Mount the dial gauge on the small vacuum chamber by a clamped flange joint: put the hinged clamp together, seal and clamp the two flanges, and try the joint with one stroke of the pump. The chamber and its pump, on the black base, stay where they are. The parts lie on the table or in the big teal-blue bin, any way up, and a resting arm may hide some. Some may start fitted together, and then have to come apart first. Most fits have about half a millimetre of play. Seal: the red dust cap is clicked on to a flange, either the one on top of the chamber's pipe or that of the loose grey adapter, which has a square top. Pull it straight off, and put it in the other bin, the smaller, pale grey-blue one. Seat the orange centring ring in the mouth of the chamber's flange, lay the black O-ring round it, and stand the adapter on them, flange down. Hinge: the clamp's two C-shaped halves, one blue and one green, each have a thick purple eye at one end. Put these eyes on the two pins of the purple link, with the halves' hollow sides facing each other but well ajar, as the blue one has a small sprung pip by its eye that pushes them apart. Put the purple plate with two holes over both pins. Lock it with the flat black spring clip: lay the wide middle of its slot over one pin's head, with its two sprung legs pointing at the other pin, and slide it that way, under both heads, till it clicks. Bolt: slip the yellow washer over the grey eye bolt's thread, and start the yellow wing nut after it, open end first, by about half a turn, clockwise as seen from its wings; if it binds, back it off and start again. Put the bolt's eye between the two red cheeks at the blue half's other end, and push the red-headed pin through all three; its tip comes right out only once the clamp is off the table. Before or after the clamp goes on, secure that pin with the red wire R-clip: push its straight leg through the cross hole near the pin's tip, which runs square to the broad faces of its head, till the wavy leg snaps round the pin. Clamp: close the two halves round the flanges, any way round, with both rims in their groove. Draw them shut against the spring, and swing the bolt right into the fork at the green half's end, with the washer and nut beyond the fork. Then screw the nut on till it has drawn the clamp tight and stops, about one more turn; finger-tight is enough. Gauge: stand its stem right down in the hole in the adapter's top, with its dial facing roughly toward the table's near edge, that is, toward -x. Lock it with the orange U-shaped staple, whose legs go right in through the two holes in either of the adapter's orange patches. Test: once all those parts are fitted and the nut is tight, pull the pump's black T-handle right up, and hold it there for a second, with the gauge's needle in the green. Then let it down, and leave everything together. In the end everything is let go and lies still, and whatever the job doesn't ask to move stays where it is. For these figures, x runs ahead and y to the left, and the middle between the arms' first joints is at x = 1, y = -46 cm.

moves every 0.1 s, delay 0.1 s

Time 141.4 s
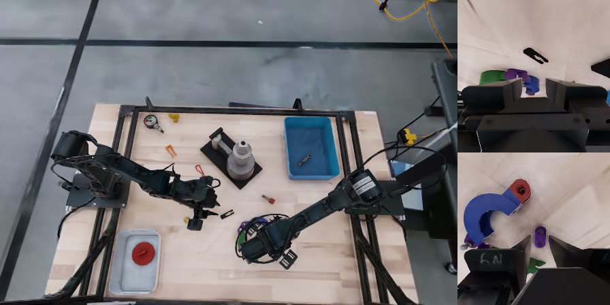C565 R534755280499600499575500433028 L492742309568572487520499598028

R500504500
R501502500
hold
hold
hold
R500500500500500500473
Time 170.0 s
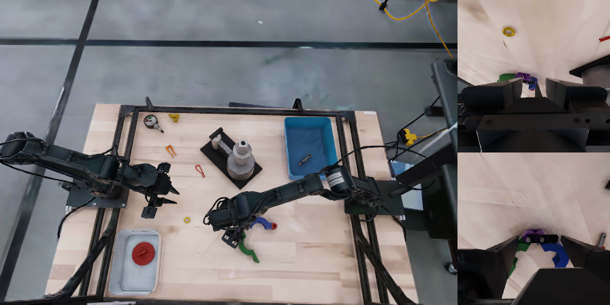C565 R514750298501600500553500585070 L457730316569571486520499598027

R500505500
R500505500
R500504500
R500502500
hold
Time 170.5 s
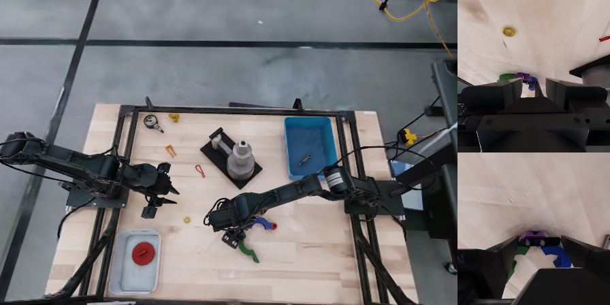C565 R514752298501600500553500585070 L457730316569571486520499598027

hold
hold
R500500500500500500475
R499500500500500500475
R500500500500500500484
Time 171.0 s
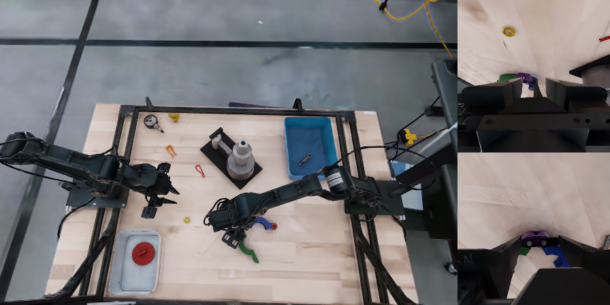C565 R514752298501600499553500585057 L457730316569571486520499598027

R501501500500500500492
R501502500500500500492
R501501500500500499492
hold
hold
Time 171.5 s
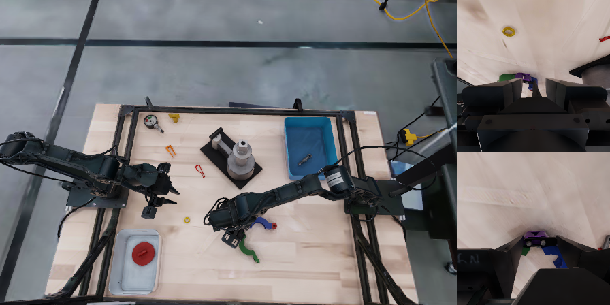C565 R514752298501600499553500585053 L457730316569571486520499598027

hold
hold
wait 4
R500501500500500500514
R500500501500500501510
R500500500500500500506
